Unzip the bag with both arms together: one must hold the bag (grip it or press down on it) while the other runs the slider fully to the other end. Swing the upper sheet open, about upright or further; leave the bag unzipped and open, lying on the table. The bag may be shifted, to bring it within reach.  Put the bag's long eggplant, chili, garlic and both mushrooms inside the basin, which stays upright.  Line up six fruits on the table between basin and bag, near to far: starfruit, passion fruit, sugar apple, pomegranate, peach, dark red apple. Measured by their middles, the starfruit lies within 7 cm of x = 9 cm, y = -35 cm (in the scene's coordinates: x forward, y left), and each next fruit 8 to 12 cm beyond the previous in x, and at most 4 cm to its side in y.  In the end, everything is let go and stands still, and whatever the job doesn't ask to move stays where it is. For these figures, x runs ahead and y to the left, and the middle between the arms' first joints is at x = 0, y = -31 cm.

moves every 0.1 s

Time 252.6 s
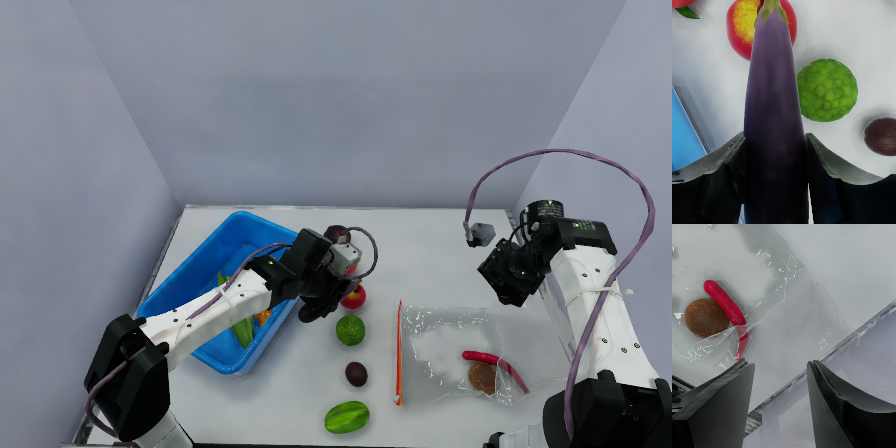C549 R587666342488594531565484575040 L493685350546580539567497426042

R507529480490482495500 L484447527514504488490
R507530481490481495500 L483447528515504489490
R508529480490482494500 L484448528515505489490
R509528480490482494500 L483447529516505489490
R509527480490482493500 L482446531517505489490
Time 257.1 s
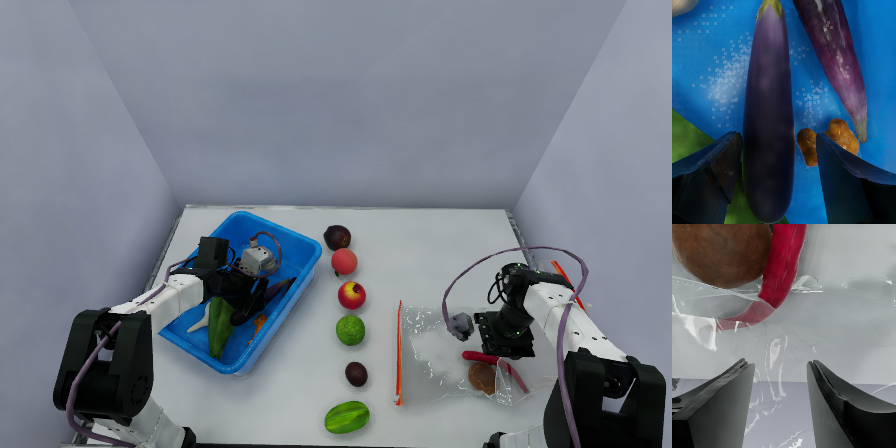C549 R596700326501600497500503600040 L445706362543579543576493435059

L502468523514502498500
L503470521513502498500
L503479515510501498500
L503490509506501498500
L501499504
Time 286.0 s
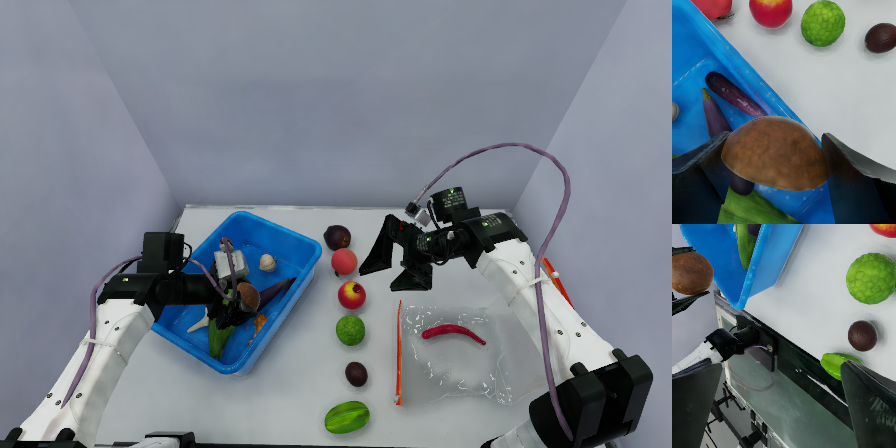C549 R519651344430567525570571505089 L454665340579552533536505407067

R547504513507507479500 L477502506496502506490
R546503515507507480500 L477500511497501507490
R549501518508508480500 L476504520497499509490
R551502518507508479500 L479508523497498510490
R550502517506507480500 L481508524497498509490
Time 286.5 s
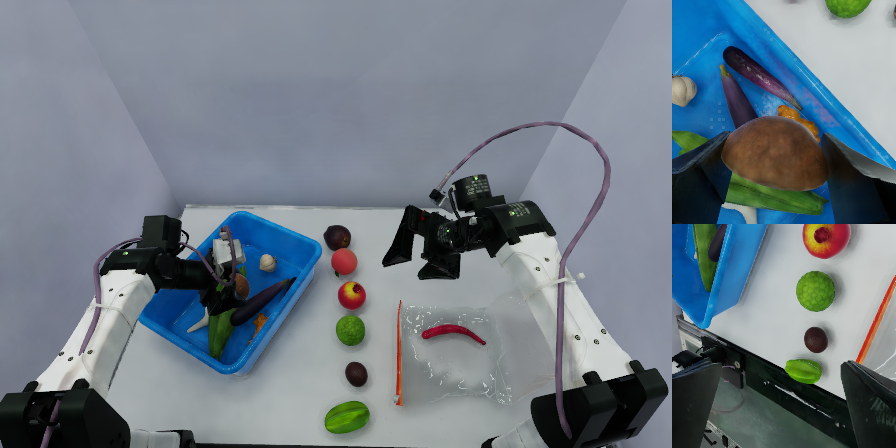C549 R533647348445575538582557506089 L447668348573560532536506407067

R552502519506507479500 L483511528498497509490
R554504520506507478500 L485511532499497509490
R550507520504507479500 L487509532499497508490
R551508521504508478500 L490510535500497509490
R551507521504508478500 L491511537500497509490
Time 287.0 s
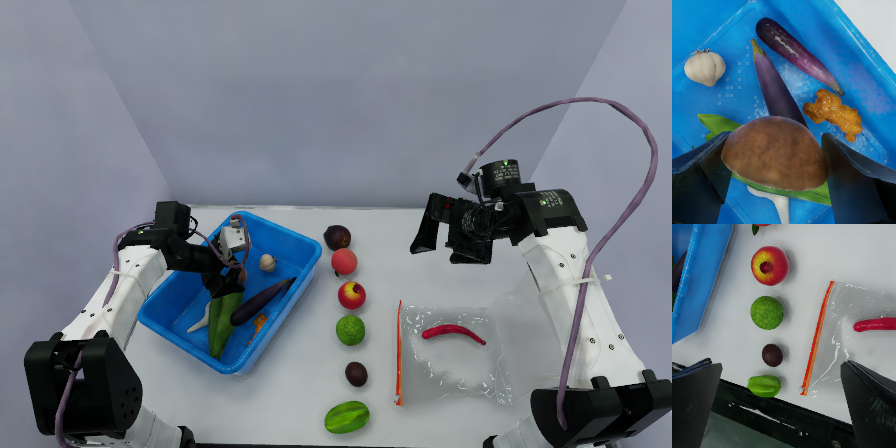C549 R547642354463578550591540504089 L442675361564569533539508408067

R547507519504508479500 L494510533500497508490
R547506519505508479500 L495512534499497508490
R546505519505509478500 L494514535499496508490
R543505518505508480500 L495512532499496508490
R543502519507509479500 L494516532498495509490
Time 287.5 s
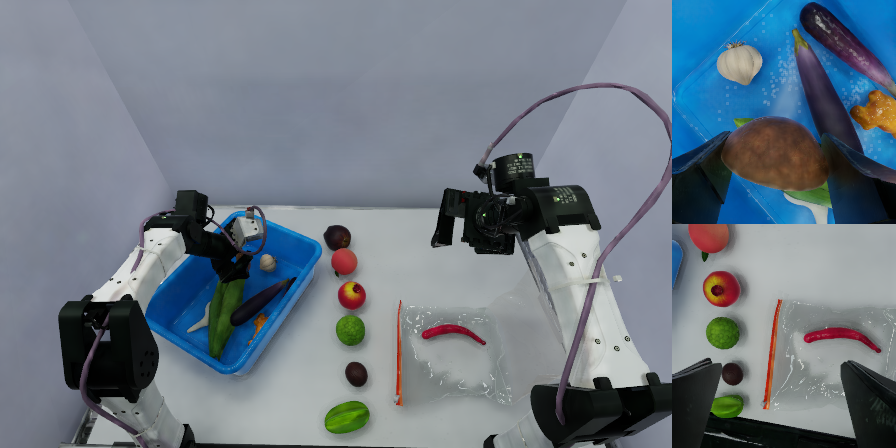C549 R559641357481580557597523500089 L441683375554576535541512409067

R543501520508509478500 L494519532498495510490
R540500520508509480500 L494517529498495509490
R546496522507508483500 L494521527499495508490
R552494523505507487500 L494523524499496507490
R555492523504506489500 L495522524500496505490
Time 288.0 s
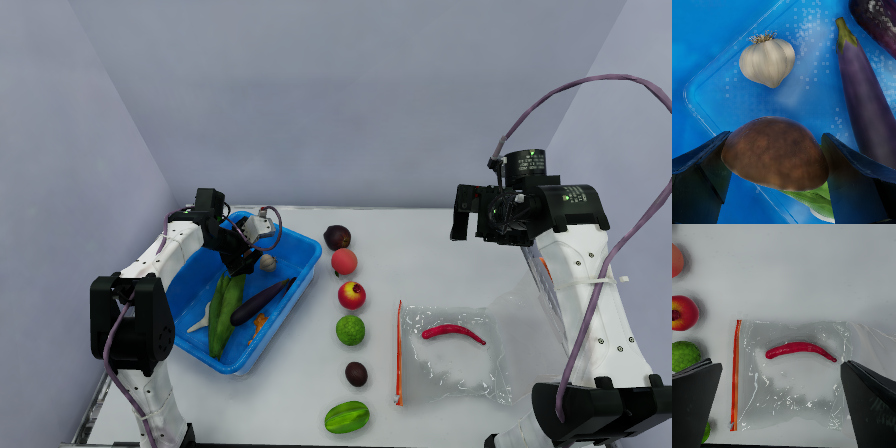C549 R571638362497576564600508495089 L439694386544583535543515411067

R542496520503504491500 L496524522500497505490
R525505514499502493500 L497523517500497504490
R512511509497500495500 L498519513500498503490
R510511509497501496500 L499515511500498502490
R510511508497501496500 L500510507
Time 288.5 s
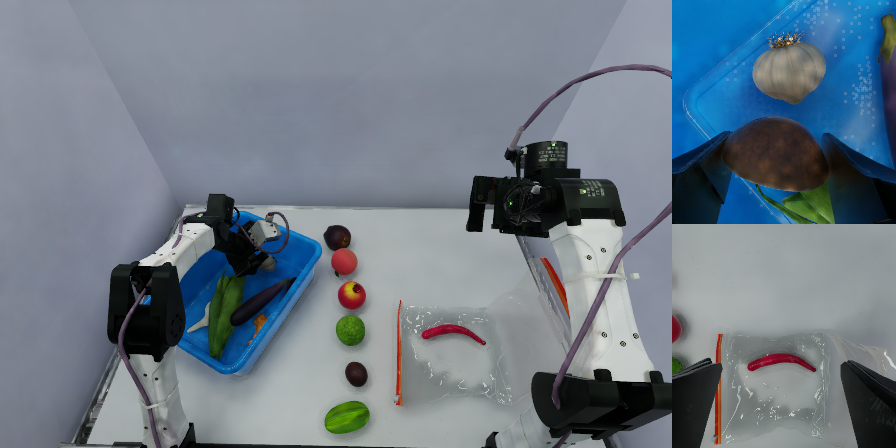C549 R577636364501575566600504493089 L438704391538585536544518412067

R510510507498502496500 L500509504500499501490
R509509506498502497500 L501508501
R509505505499502498500 L501508499499499501490
R507503503 L501512496497499501490
R504501502 L501516493495499501490
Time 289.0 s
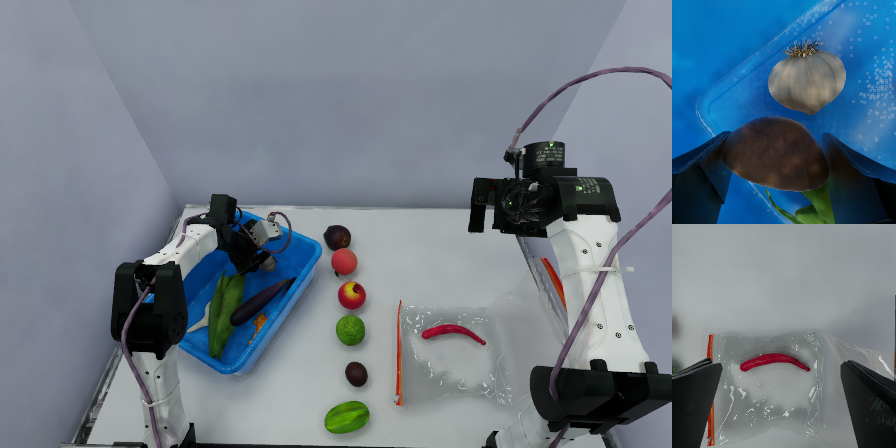C549 R579639365503577564600502492089 L438706394536584540544522413067

L501518491495499500490
L500517490495499500490
L500514490495499500490
L501510491495499499490
L501507492496500499514
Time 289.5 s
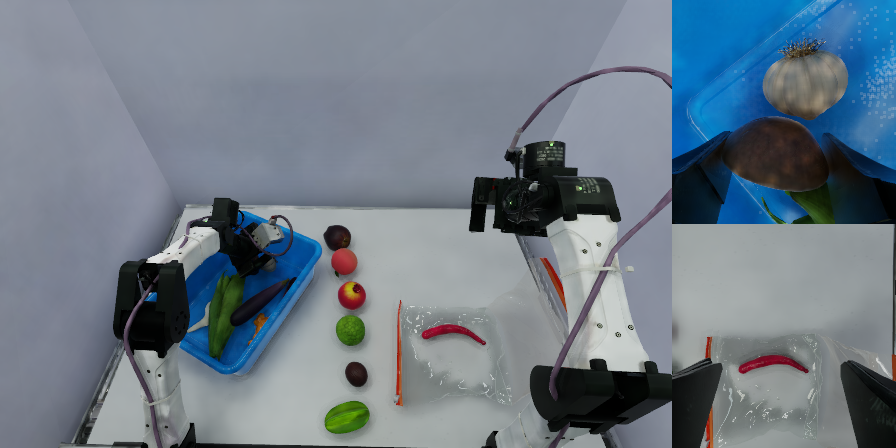C549 R579638366504576565600502492089 L438709394535585540545522413067

L501507491496500499514
L501506491496500499514
L501506490495500499500
L501506490495500499500
L501505491496500499500
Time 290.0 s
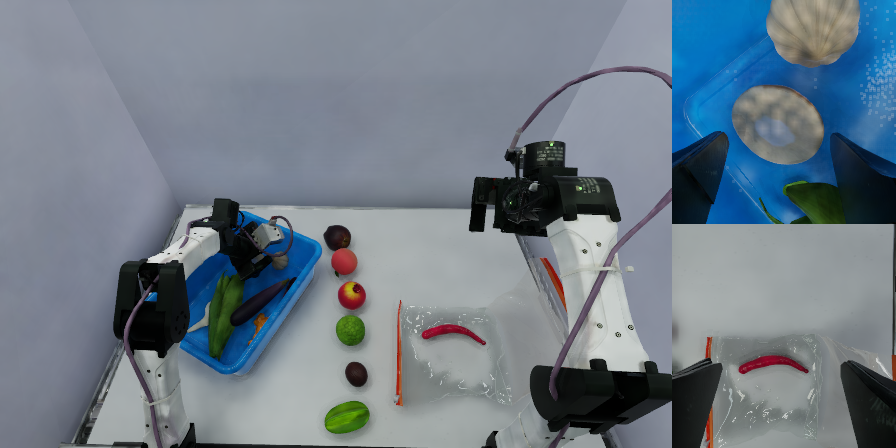C549 R579638366504576565600502492089 L438709394534585539545522413080

L501504492496500499500
L501503494497500499500
L501501497
hold
L502499501
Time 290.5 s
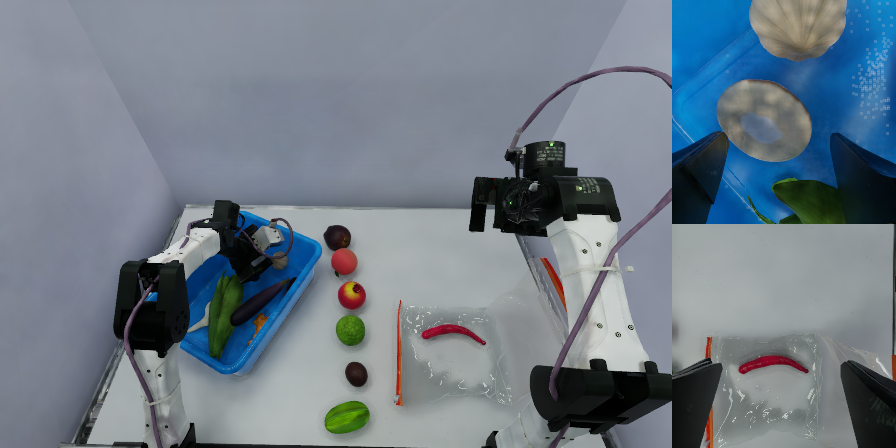C549 R579638366504576565600502492089 L438711392534587536545518413080

L502499502
L501498502
L502498502
L501498502
L501498502
L501498502
L500498502
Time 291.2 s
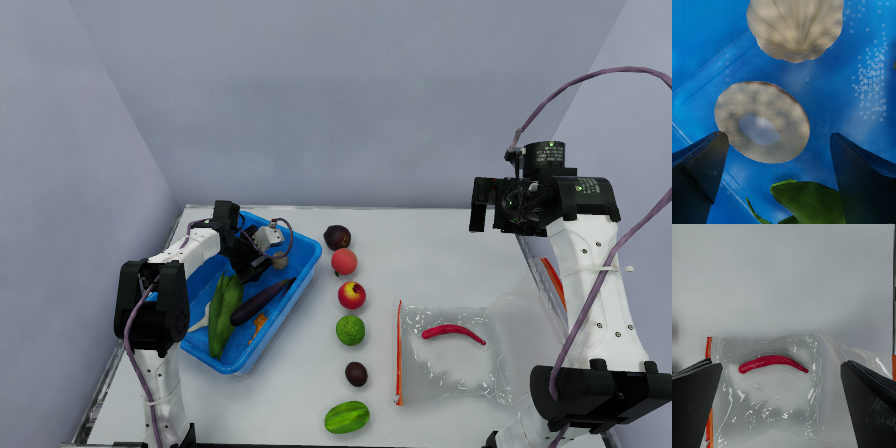C549 R579639366504576565600502492089 L438711391535587536545518413080

L499489500
L497479497
L496470494
L495460493
L497444497504501500500
L500430501506501499500
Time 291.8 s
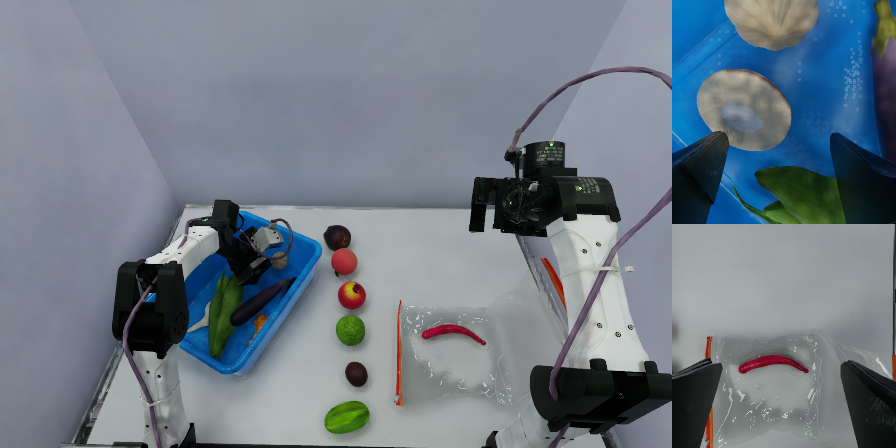C549 R579639366504576565600502492089 L438708388535588531545513412080

L500426503507502499500
L506429497505502498500
L511435489503502498500
L514443485
L521446481501501498500
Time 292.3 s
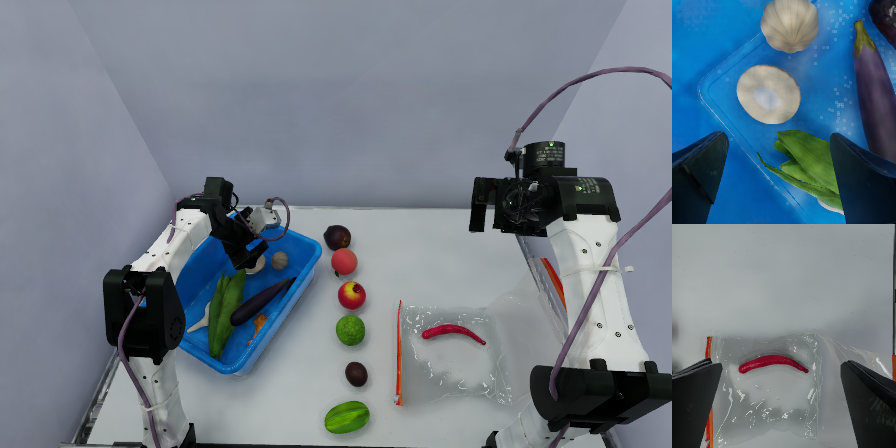C549 R579639366504576565600502492089 L440690388537587533545514412080

L530448479502502498500
L531451479502501498500
L533455477502501497500
L533459476503500497500
L531463477503500497500
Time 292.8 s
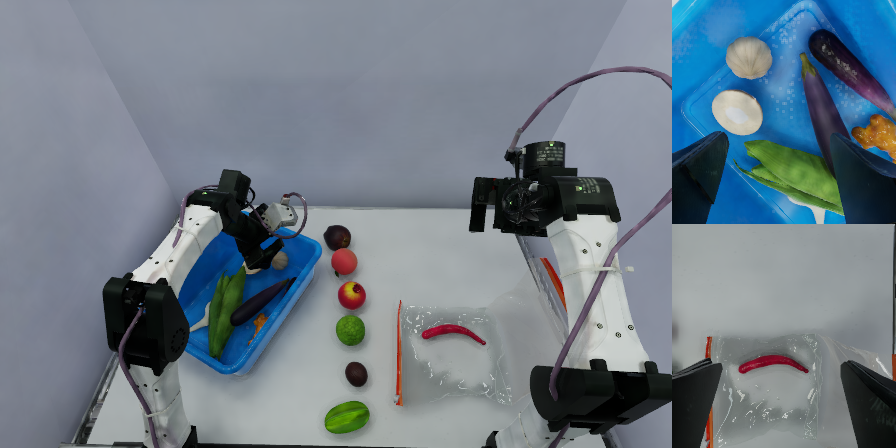C549 R579638366504576565600502492089 L454680381541586529541511410080

L533468476503500497500
L534475474502499498500
L531482474
L532487474501498499500
L531488477503498499500
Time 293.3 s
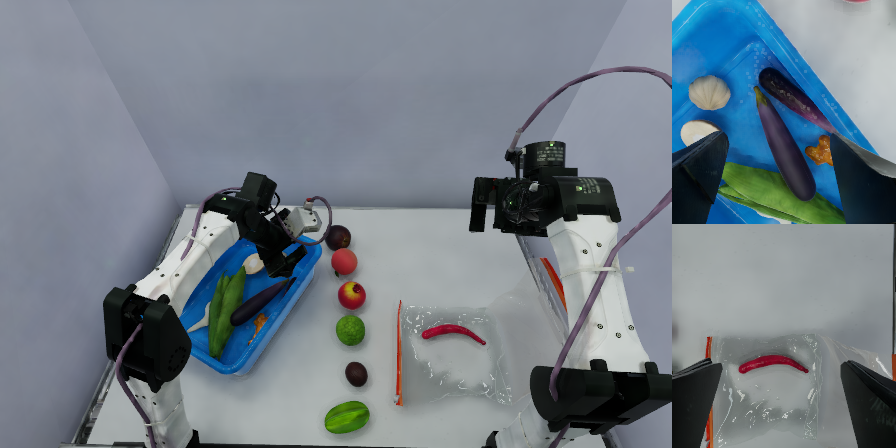C549 R579638366504576565600502492089 L469676371546585525539507408080

L528488481504497499500
L529486482505497499464
L531485483505496499464
L529486484506496499473
L530487483505496499500
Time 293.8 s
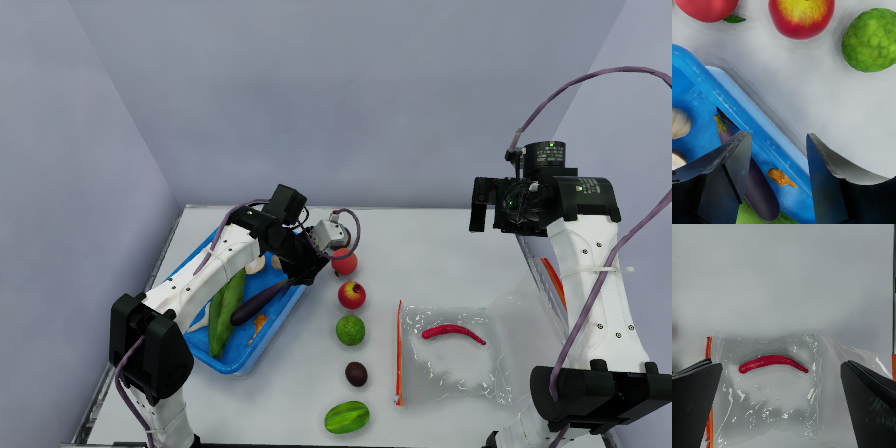C549 R579638366504576565600502492089 L484676361548585523537504407045

L530487484506496499500
L528486486506496498500
L529487485506496498500
L530487485506496498500
L529486487506496498500
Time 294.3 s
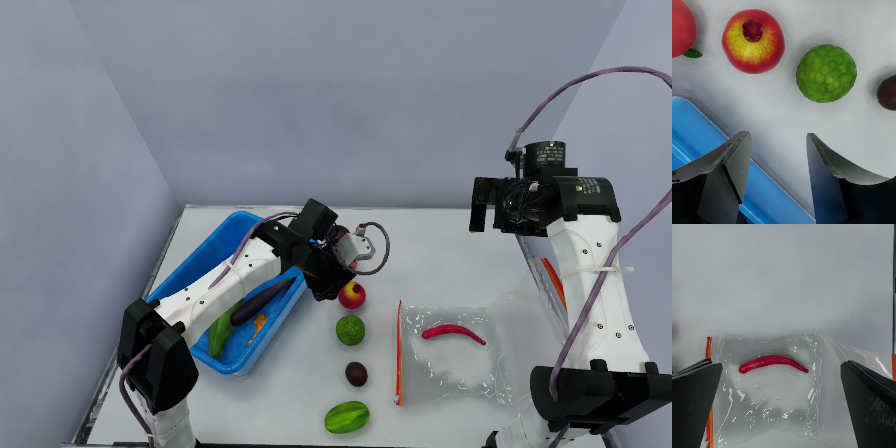C549 R579638366504576565600502492089 L498677352549585521536503407045

L531487487506496497500
L533490488505496497500
L531491491505496497500
L534496493505496497500
L538500496505496497500
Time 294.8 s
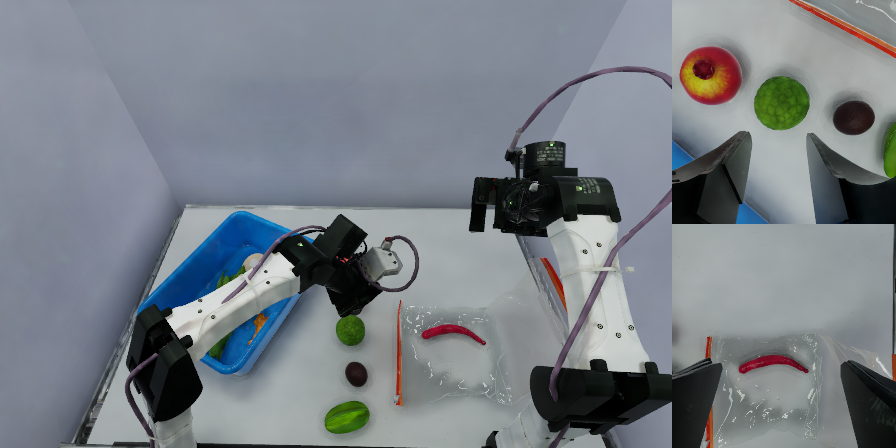C549 R579638366504576565600502492089 L511677343552583520534501406045

L538502500505496497500
L541504502505496497500
L542503504506496496500
L541500506507496495500
L541504508507497495500
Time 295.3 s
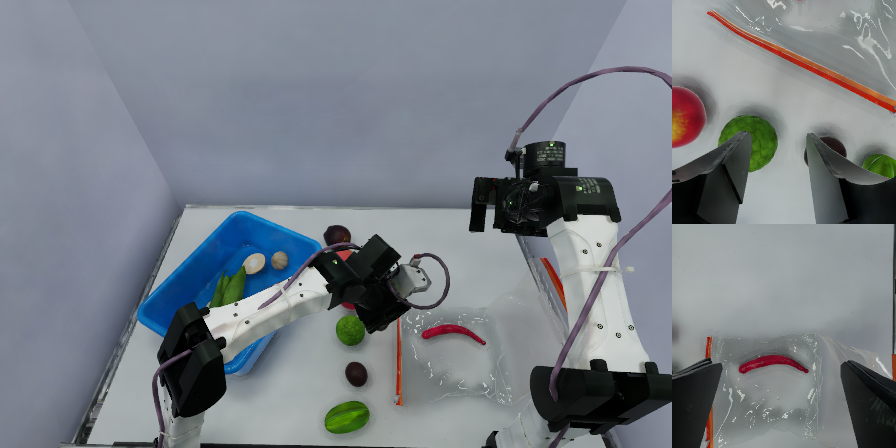C549 R579638366504576565600502492089 L525684337552584517533499406045

L542507510506497495500
L540507512506496495500
L540511514506496495500
L538512515506497495500
L536510517507497494500
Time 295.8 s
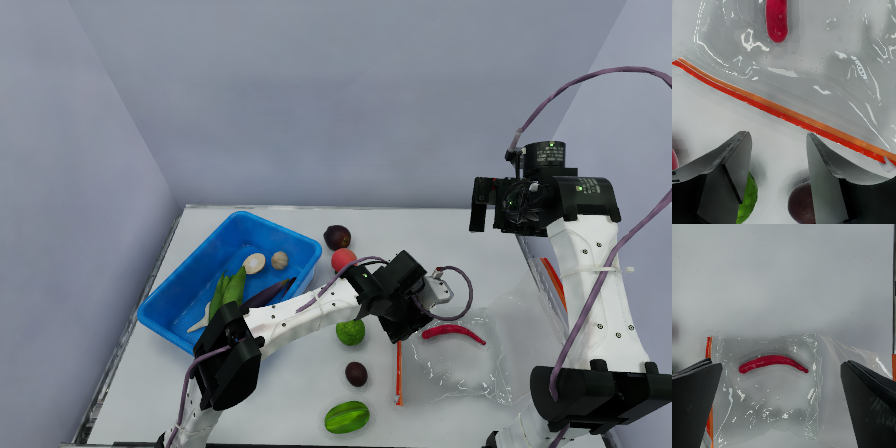C549 R579638366504576565600502492089 L538693336553583516533497405045

L528503517507497494500
L523500517507497495500
L521496518507497495500
L522496519508497494500
L519498517507497495500
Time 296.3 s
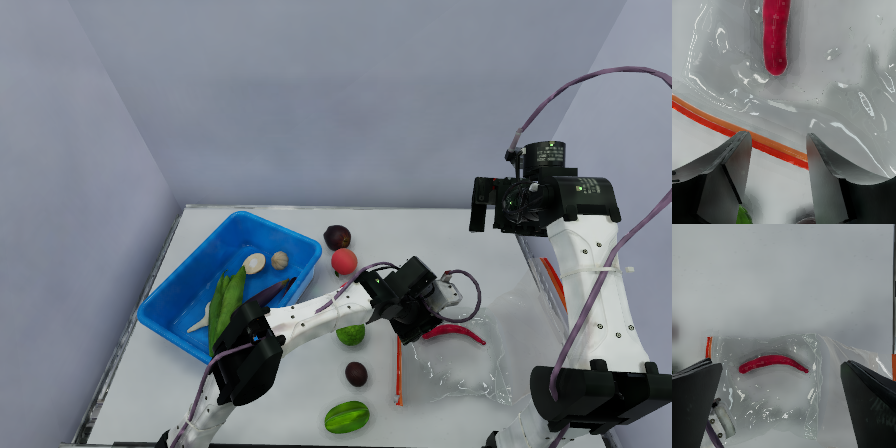C549 R579638366504576565600502492089 L544699338555582516533496406045

L516499515506497496500
L515496514506498496500
L515494514507498496500
L515493514507498496500
L515493514507498496500
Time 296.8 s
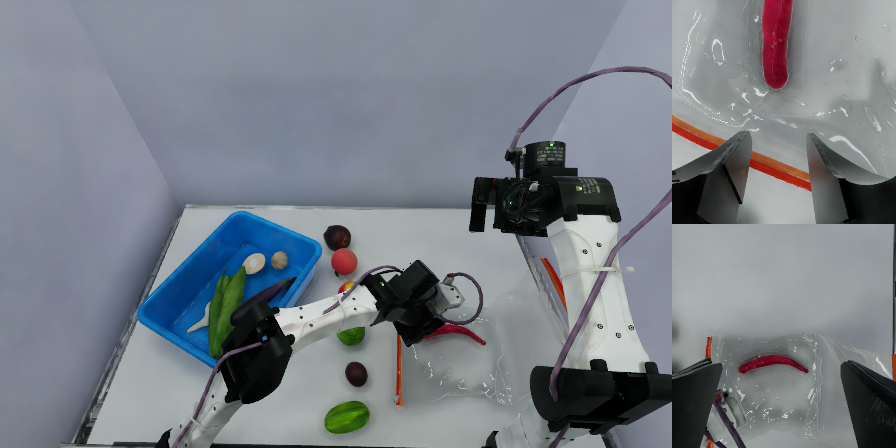C549 R579638366504576565600502492089 L547703339555582516533496406045

L514492513506498496500
L511491513506498497500
L510489512506498497500
L509487512506498497500
L507488511506498497500
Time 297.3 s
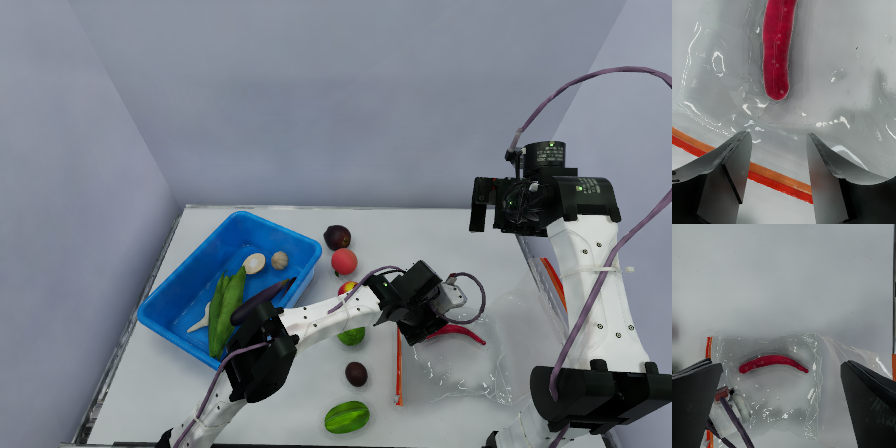C549 R579638366504576565600502492089 L548704339556581516533496406045

L506489510506498497500
L506489510506498498500
L505490509505498498500
L505491507504498498500
L503495505503499498500
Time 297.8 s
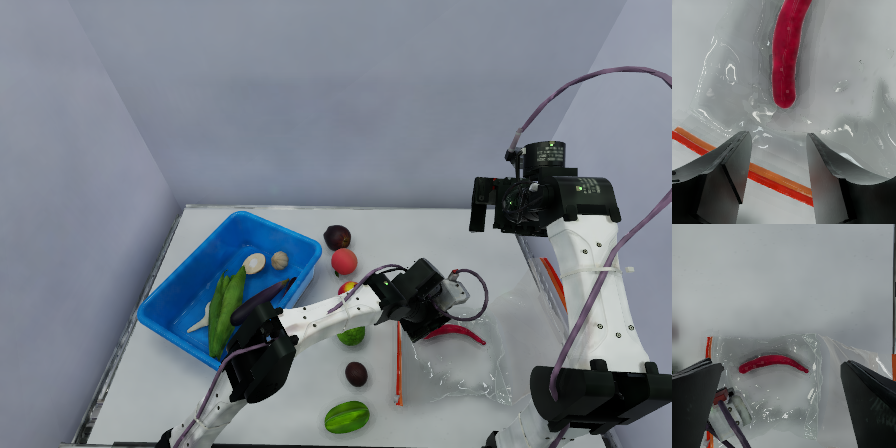C549 R579638366504576565600502492089 L550701341557580520534499406045

L500498502
hold
L498501499
L498501498
L497502498
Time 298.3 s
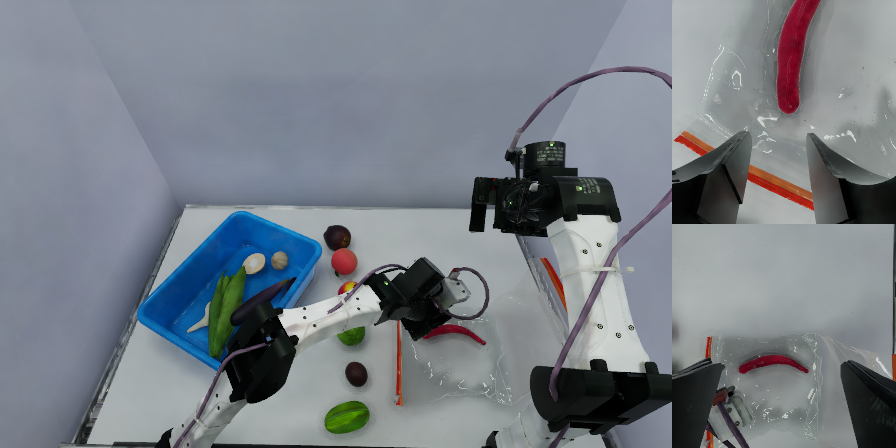C549 R579638366504576565600502492089 L551701342558578522535501406045

L497502498
L497502498
L497501498
L498499499
L499497499
L500496500
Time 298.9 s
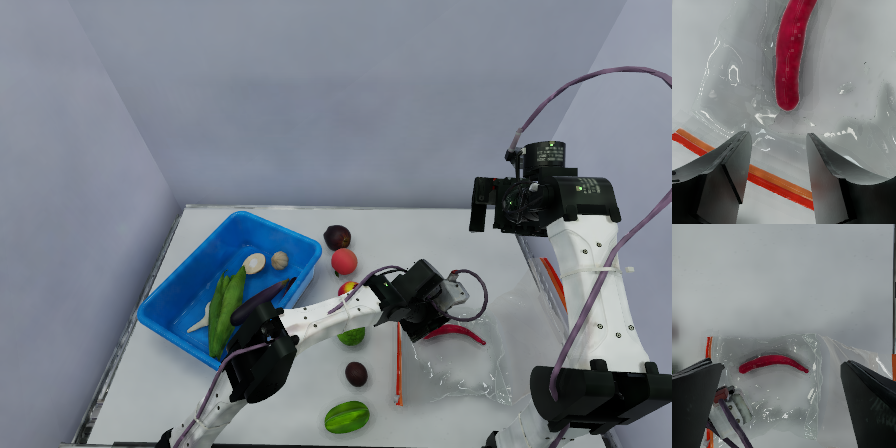C549 R579638366504576565600502492089 L550702342557579521535500406045

L500496500
L500496500
L500496500
L509502502501502498500
L518508504501505496500
L527514506502507494500
L534521508502508493500
L534528508502507495500
L529531506501506497500
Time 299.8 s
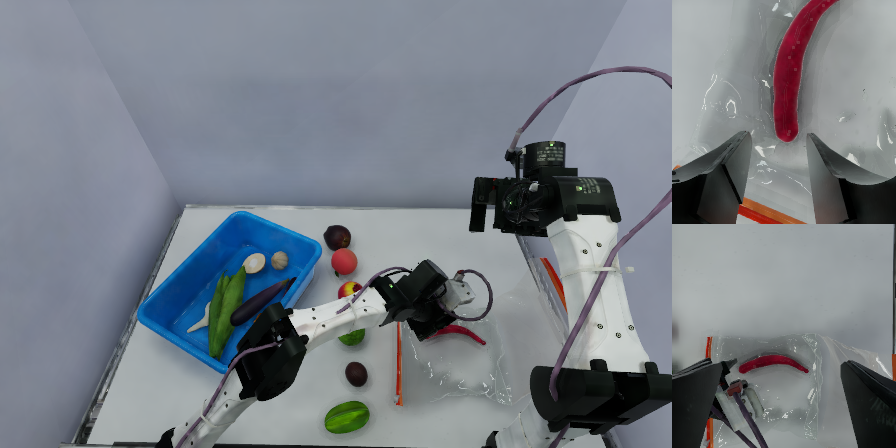C549 R579638366504576565600502492089 L557706344562576520531500405045

L521524503501504498500
L520518502501504498500
L519514503501503498500
L520514504501503498500
L516518502501503500500
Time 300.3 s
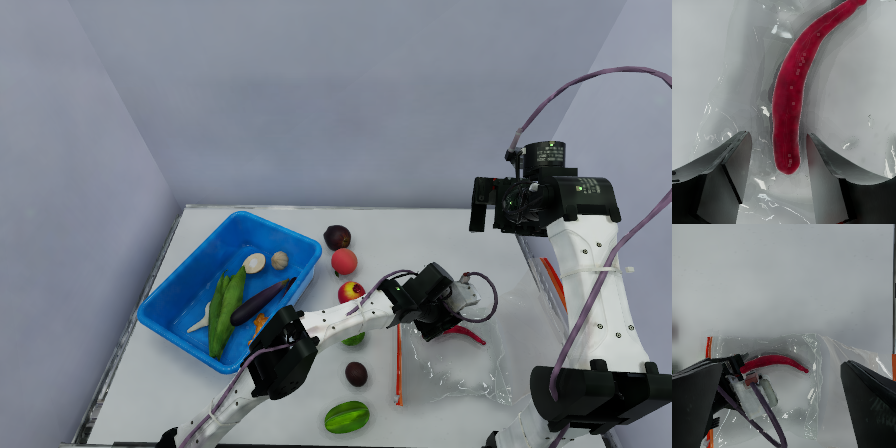C549 R579638366504576565600502492089 L562709346564574520530500405045

L513521500
L512521499500503501500
L511521499
L510521499
L508519500
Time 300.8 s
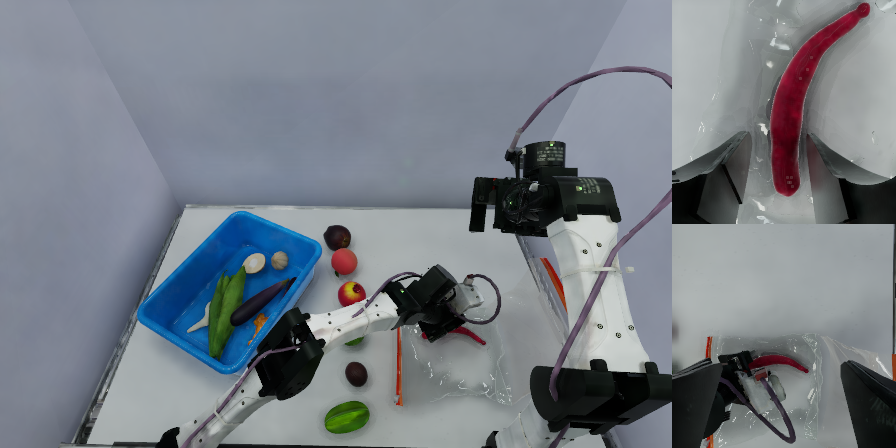C549 R579638366504576565600502492089 L564711346565573520529500404045

L506517499
L504515497499502502500
L503515497499502502500
L503514497499502502470
L504514497499502502470
